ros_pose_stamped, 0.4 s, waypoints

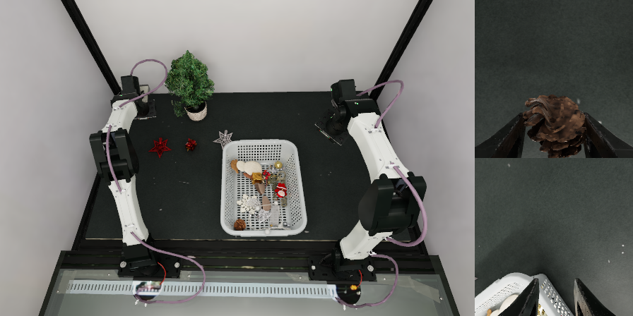R 390 -269 200, 43 4 -90, -57 -76 -31, 26. L 585 401 90, 57 7 -82, 11 -99 0, 42. Camera -182 -16 941, 54 4 -84, 2 -100 -4
right_pose: {position: {x: 0.3898, y: -0.2691, z: 0.1997}, orientation: {x: -0.917, y: 0.332, z: -0.198, w: 0.095}}
right_gripper: {position: 0.0261}
left_pose: {position: {x: 0.5846, y: 0.4012, z: 0.0905}, orientation: {x: -0.952, y: -0.054, z: -0.300, w: 0.018}}
left_gripper: {position: 0.0417}

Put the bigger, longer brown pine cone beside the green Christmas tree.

right_pose: {position: {x: 0.3898, y: -0.2693, z: 0.1997}, orientation: {x: -0.917, y: 0.332, z: -0.198, w: 0.095}}
right_gripper: {position: 0.0256}
left_pose: {position: {x: 0.6249, y: 0.4040, z: 0.0522}, orientation: {x: -0.947, y: -0.047, z: -0.316, w: 0.012}}
left_gripper: {position: 0.0368}
